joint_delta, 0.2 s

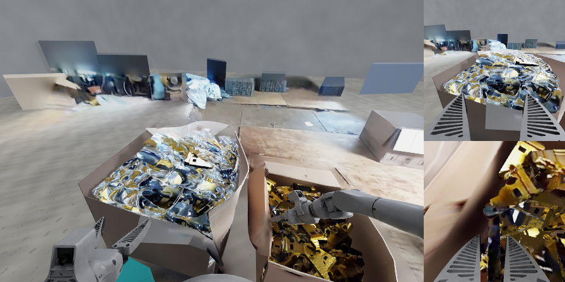R joints -4 -54 -78 -62 82 -30 13, 578 -303 296, 40 34 -85, 22 -94 -27, 51. L joints 127 -3 -9 -163 -5 16 -5, 341 266 630, 94 1 -35, 1 -100 -1, 119. Base. Camera 36 27 1073, 86 -1 -50, 0 -100 1

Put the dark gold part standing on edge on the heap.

R500511498516496503505502 B500500500
